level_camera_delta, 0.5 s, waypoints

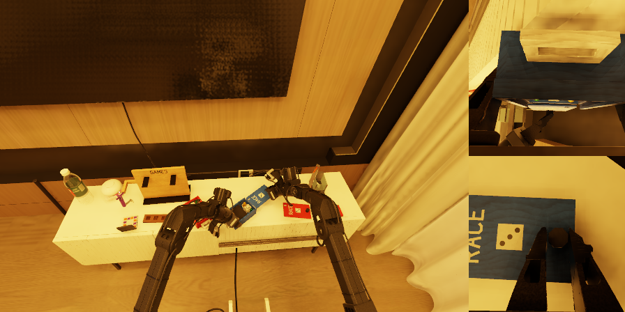R 182 905 668, -47 70 54, 74 -2 67, 16. L 13 938 532, 44 83 35, -64 2 77, 84. Camera 965, 1 71 71, 100 -1 0

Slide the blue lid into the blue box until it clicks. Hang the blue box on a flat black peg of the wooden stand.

R490499496500499500484 L501498502500499500484
